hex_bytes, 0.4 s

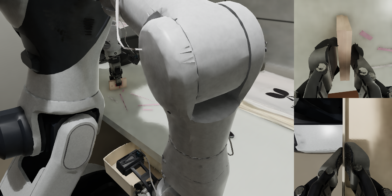R -27 556 433, -49 68 55, 73 -3 68, 3. L -141 460 992, 8 100 5, 46 1 -89, 16. Camera 492, 0 48 88, 100 0 0

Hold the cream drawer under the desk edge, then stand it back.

9DF859A057FB809802FFF800800800800800800EC2
